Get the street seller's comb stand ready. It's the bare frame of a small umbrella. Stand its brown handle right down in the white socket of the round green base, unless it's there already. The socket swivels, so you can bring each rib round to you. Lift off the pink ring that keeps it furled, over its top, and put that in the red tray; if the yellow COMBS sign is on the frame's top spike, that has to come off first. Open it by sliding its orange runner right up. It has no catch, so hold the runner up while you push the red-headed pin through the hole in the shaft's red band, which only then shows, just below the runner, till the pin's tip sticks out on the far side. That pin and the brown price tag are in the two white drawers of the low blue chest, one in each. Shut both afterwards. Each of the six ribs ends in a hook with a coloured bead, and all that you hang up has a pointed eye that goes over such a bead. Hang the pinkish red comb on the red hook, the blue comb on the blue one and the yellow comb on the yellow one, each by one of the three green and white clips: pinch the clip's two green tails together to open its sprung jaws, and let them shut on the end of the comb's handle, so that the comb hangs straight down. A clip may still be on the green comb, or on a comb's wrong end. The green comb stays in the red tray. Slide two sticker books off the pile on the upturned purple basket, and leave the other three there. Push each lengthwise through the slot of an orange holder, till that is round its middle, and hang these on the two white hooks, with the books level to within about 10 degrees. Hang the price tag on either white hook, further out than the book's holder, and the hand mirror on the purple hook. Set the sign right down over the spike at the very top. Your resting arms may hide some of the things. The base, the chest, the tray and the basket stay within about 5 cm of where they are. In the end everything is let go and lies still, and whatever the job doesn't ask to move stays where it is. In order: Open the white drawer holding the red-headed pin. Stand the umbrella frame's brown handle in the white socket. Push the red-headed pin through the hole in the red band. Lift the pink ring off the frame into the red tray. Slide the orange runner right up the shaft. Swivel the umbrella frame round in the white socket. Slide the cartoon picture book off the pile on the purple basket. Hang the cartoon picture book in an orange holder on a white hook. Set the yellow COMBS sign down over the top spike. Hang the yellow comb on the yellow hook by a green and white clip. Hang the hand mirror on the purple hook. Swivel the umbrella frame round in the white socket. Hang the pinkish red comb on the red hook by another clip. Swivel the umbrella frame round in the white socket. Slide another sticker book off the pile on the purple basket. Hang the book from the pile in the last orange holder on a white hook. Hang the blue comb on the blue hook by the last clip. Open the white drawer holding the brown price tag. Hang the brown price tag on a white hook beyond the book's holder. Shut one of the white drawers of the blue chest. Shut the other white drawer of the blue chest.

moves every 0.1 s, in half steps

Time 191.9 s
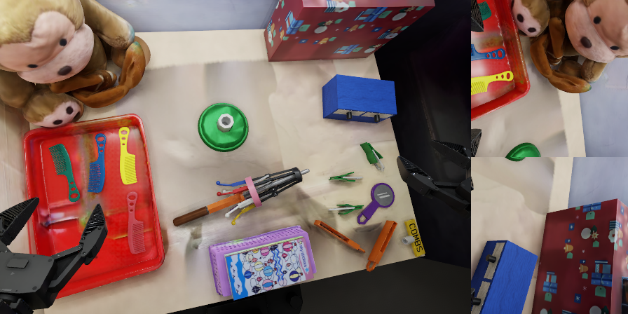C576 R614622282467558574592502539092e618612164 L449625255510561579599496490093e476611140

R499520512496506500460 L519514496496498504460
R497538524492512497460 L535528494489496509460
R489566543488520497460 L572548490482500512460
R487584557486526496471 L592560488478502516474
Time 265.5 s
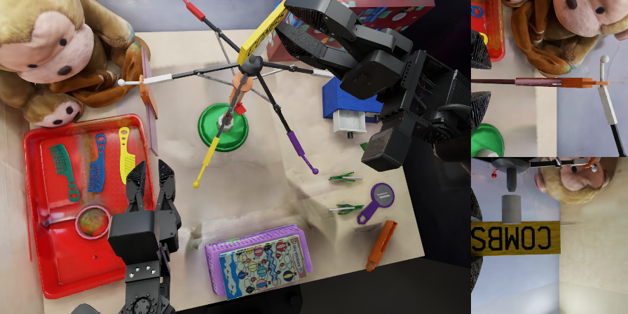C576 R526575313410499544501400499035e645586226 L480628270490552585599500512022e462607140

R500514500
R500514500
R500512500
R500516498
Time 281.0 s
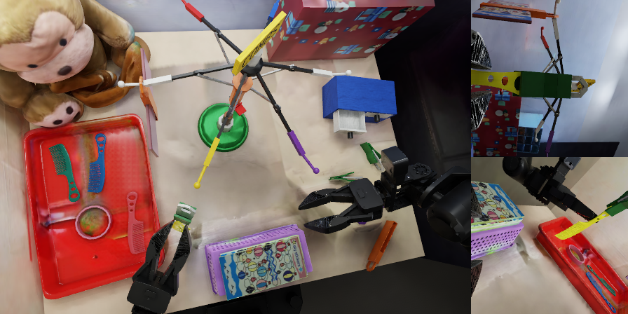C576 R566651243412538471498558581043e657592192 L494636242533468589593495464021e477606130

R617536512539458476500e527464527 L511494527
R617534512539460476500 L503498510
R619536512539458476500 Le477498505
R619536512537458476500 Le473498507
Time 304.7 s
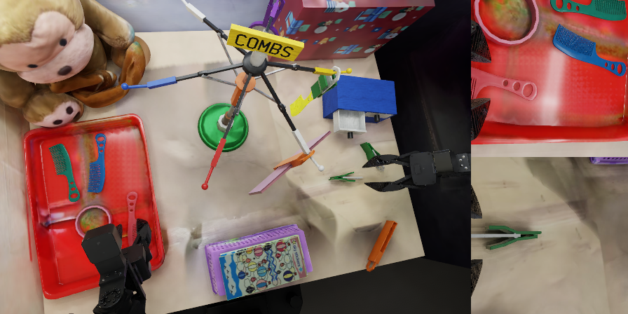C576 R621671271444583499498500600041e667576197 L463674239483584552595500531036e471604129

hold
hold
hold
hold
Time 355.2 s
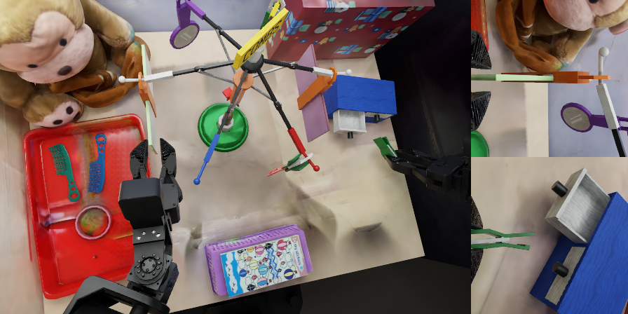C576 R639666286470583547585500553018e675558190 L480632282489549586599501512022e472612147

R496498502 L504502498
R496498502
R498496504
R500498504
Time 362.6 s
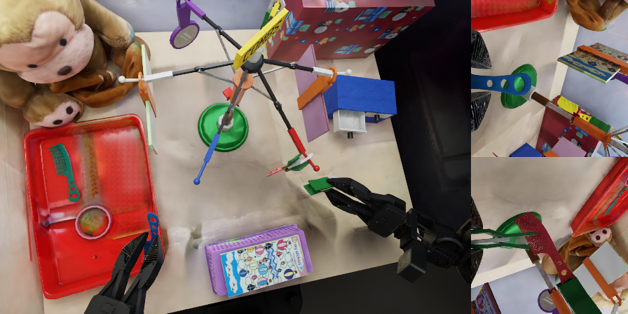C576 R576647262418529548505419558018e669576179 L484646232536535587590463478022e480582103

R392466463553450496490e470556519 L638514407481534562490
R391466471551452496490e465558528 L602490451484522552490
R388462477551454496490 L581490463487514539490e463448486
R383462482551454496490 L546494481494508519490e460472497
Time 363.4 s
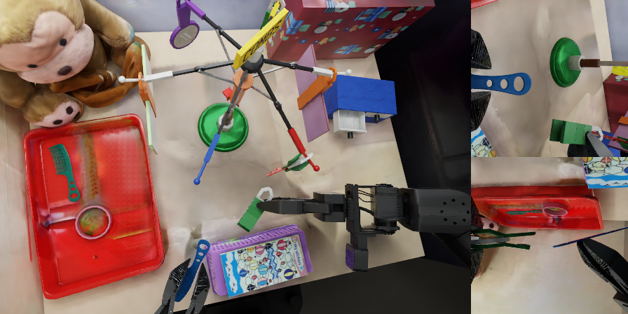C576 R531636250402520500481403485018e651596199 L503646221531556577594494467022e473566096

R426472499530474499490 L504502498e477498505
R464488498514486500490 L504502498
R486492500504496500490
hold
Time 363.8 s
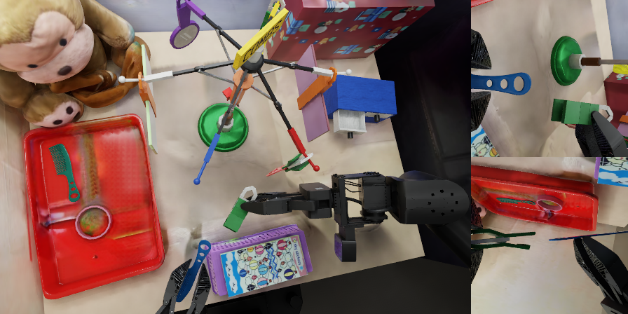C576 R524634250402521493482405474018e646598205 L503646221531556576594493466022e471566097

hold
hold
hold
hold
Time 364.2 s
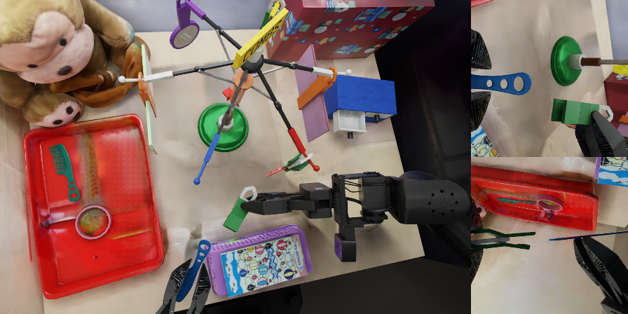C576 R524634250402521493482405474018e645598205 L503646221531556576594493466022e471566097

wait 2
R485502494502498502490
R471506491502496504490
R452512482504494504490
R442514481506494505490
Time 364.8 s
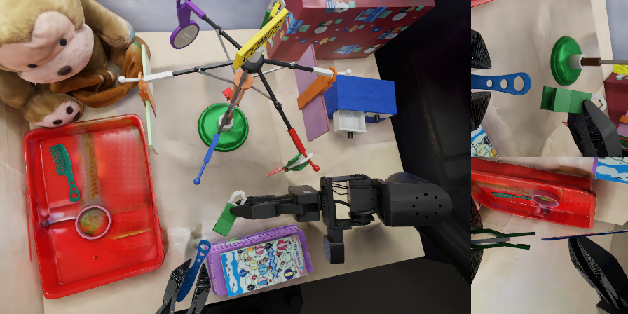C576 R517636247402518491485405472018e642601205 L503646221531556576594493466022e471566097

R453514470504496504490
R474516467
R484516466
R484512466
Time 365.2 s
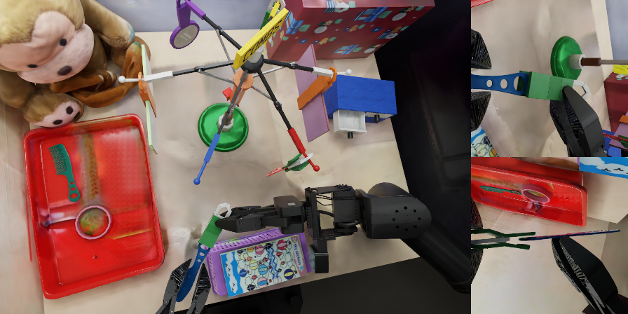C576 R511638241402517490487405471018e638604203 L503646221531556576594493466022e471566097

R490504479500500500522
R497498490500500500522
R500496498500500500519
R500498502500500500508
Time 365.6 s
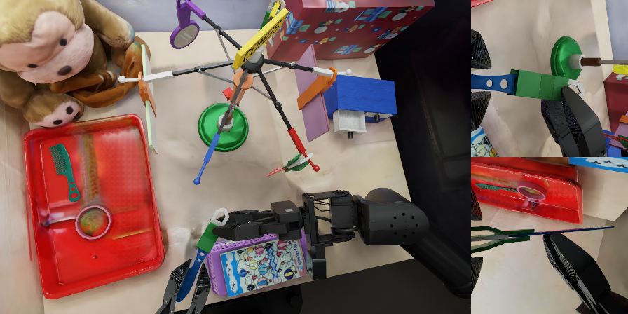C576 R510638239402517490487405471038e638604202 L503646221531556576594493466022e471566097

hold
hold
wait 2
R526498505
R547492508
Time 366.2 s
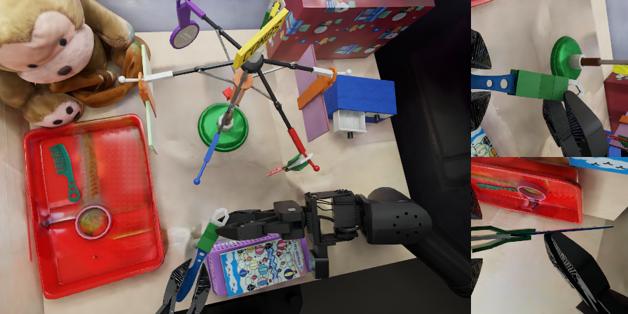C576 R513637239402516490487405471039e640603201 L503646221531556576594493466022e471567097

R580498521490514503500 L495492511515498494490
R597502531479524510500 L489486523530496487490
R608520543464538516500 L476488533547494479490
R604526554454548519500 L468482547561492475490
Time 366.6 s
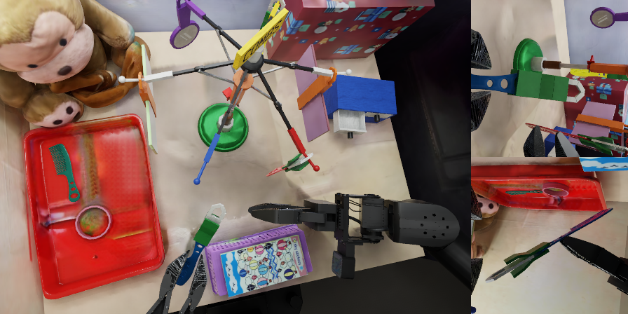C576 R531636248401506508493401491039e650598193 L501640227535529589594491466022e473573100

R605534552449550520500 L466486550565490473490
R604532554451552523500 L469486555565490473490e515636594
R606534557449552520500 L475486560561492475490e511634618
R605532552449552522500 L485484563557496476490
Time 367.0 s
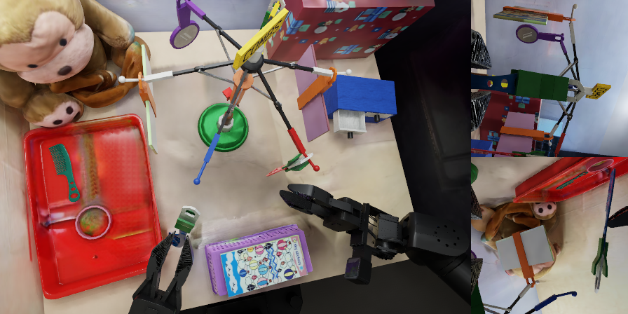C576 R552641261410498543514404526039e654595180 L494635238529479593594488468022e477597117

R604530554451552523500 L501488559534496484490
R603532552451550523500 L516494556515498494490
R603530552451550523500 L513494528e485514528
R603528552451550523500 L505496509e470504515
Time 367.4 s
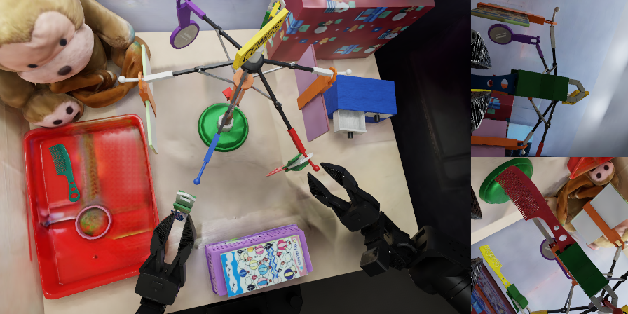C576 R573647273432506573543423546039e655593170 L495633246526466591594487468022e479607130

R599524550451550523500 L506502499
R597522549451550523500 L506500499
R595518549453550525500
R595516551455550525500 Le482498502
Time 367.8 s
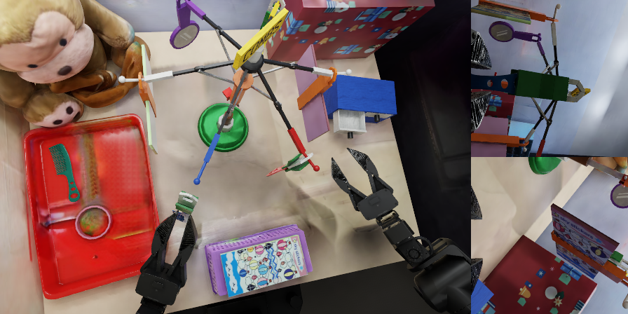C576 R594653284460527588572450548039e654591162 L496633246526467590594487468022e477607130

R595514553455550525500 Le477498503
R594510555455550525500
R594506559457550523500e466538514
R593500565457550523500e457554543
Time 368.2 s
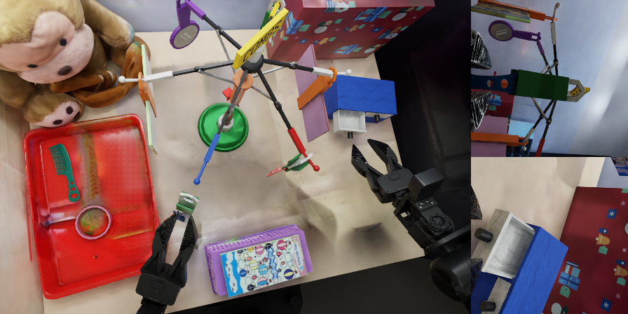C576 R615660293486555582593479529039e649596163 L496633246527466590594488467022e475607131

R595498569459552525500
R598492576461552524500 Le481498504
R579492566470540519500 Le479498504
R560486557480530514500
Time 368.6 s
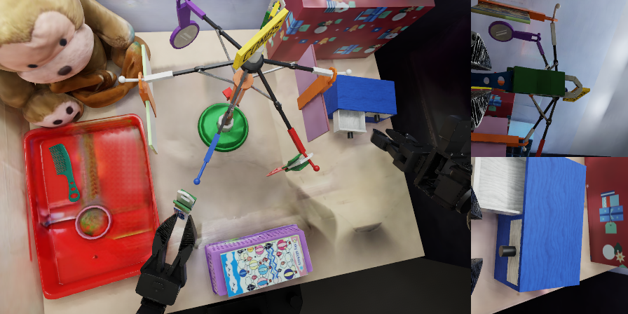C576 R632662304501575566600498501039e641605181 L496633246527466590594488467011e473606131

R531494530489516507500 L500500500500500500482
R510492517500506504500
hold
hold
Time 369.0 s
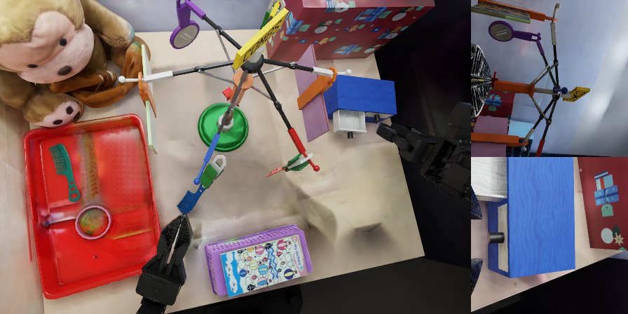C576 R634661307502576564600500497039e639606187 L496633246527466590594488467000e472606132

R500500500
hold
hold
hold
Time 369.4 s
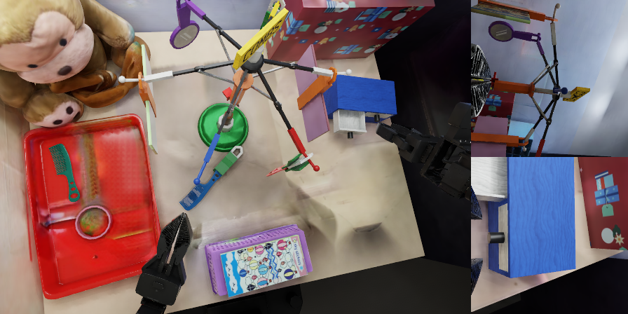C576 R634661307502577564600500497039e639606187 L496633246527466590594488467000e472606131

hold
R500518516 L516508504493502509538
R501538530 L531518508486504518538
R500546532 L547528509476504533532
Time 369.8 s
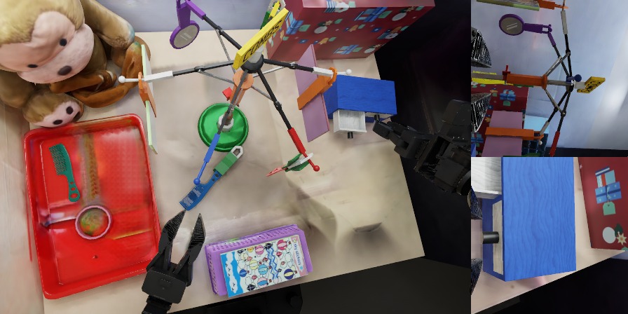C576 R634665310502576564600501496039e639606189 L502637247532477592594495466030e471604128

R500542532 L563536513471506543513
R500524520500500498467 L561532513469508545500
R499508508500500498467 L559530515467508544500
R500500502500500500475 L547530515467510542500
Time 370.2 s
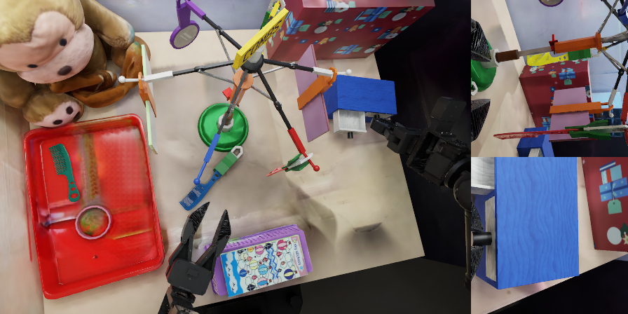C576 R634670314502577564600501496014e638606193 L515647250540513591589516458038e469598121

R502498500500500500492 L538530517465510540500
R502498500500500500493 L514538520460512534500
R502498500500500500493 L497538524459514527500
R501498476500500500493 L478544534455514523500
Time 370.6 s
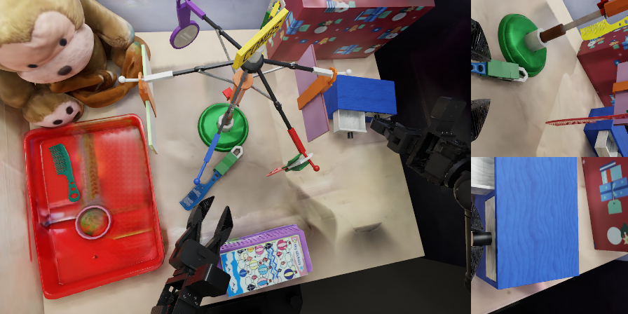C576 R634670313502577564600501496014e638606191 L516660253541551576580521444038e466600126

R500498450 L476544537452514517500
R499500436 L473544543452512515500
R499500436 L470546547452512513500
R499500436 L477538542461510510500
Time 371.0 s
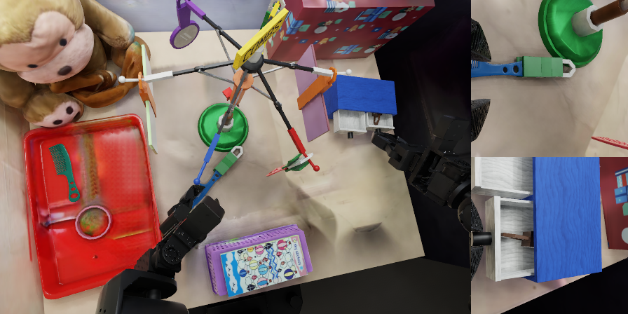C576 R634670301502577564600501497014e639607181 L510671258540578549573505432038e461609149

R500500434 L478528536471508509500
R501500458500500498517e489502458 L492514517486504502500
R500500484500500498517e490504485 L497504510
R500498498500500500514
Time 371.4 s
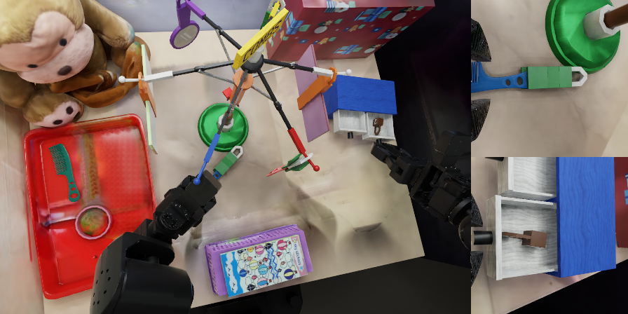C576 R634670295502577564600500496026e638606174 L508674262539583540571500430038e459610161

R498498500500500500506
hold
hold
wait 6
R500482484 L509514507500496500500
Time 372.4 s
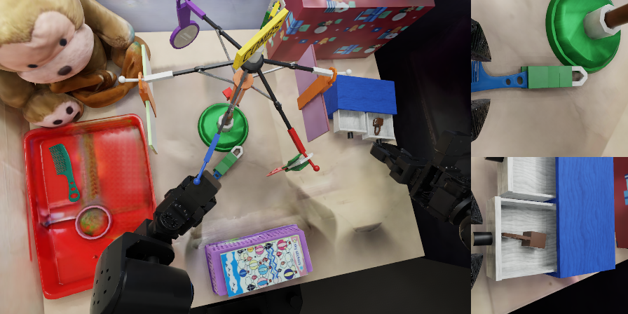C576 R634669294502577564600500497029e637607174 L509674262539583540572500431038e460611161

R499464470 L518530516500490500500
R505458511498506502500 L526536519500488500500
R507462557496510502500 L526534519500490500500
R502462587500508502500 L520528514
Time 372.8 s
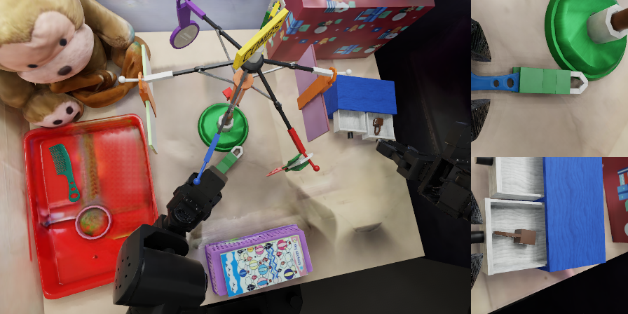C576 R634663297505579562600500493029e636608179 L512681266536583543577500436038e467613162

R501474579500506502500 L515522512
R499490544 L507512507500500500463
R498492518 L504504502500500500463
L500500500500500500472
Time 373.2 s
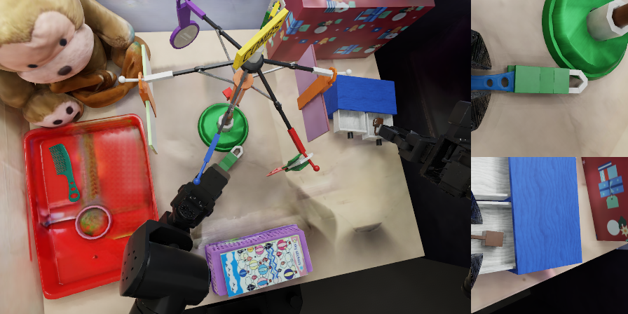C576 R634660305505579561600500491029e634609189 L514683267536583544577500436021e469614163

L500500500500500502480
L500500500500500502480
L500500500500500500480
L495476493
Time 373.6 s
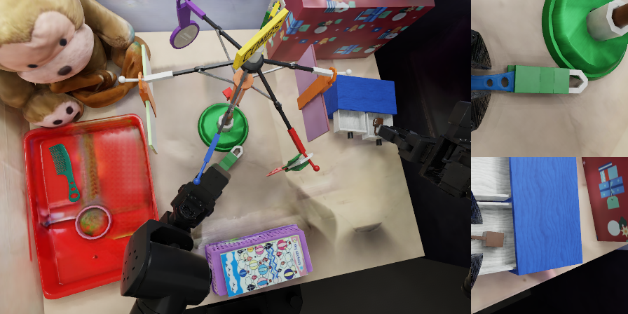C576 R634660305505579561600501491029e634609189 L514682266536583543577500437022e468614163

L487454486
L483450486
L482460482
Re512494497 L487480486
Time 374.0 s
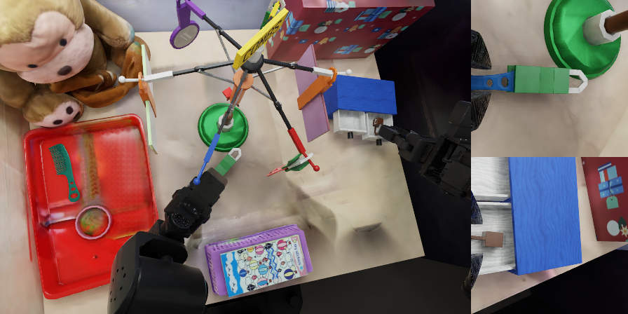C576 R634660305505579561600501491029e634609189 L511675263536583543577500437022e465613161

Re512494497 L494492497
R502504498
R498506496
hold
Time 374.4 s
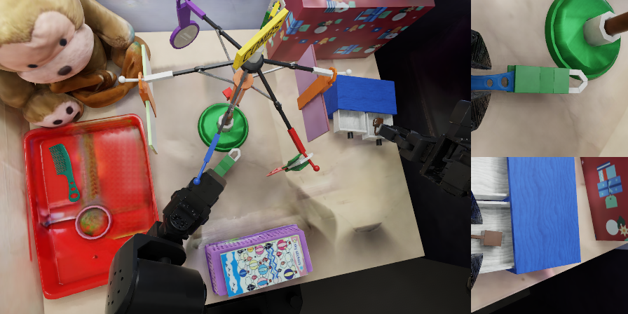C576 R634660305505579561600501491029e635608189 L511674263536583543577500437022e465613161

hold
hold
hold
hold
